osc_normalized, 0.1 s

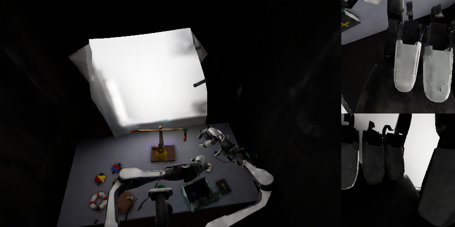R 529 -250 189, 13 98 -17, -99 13 3, 38, tips 43 99 67, 46 35 74, 27 72 3, 40 72 -13, 54 69 -27. L 383 -193 87, -7 9 -99, 65 -75 -11, 53, tips 29 -102 69, 26 -24 72, 28 -67 7, 43 -64 -4, 59 -60 -15. Camera -71 -33 1175, 65 -4 -76, -9 -100 -3

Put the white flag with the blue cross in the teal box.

[0.000, 0.000, 0.000, 0.000, 0.000, 0.000, 0.07, 0.000, 0.000, 0.000, 0.000, 0.000, 0.000, 0.000, 0.000, 0.000, 0.000, 0.000, 0.000, 0.000, 0.000, 0.000, -0.083, 0.004, 0.021, 0.041, 0.020, -0.037, 0.27, 0.000, 0.000, 0.000, 0.000, 0.000, 0.000, 0.000, 0.000, 0.000, 0.000, 0.000, 0.000, 0.000, 0.000, 0.000]
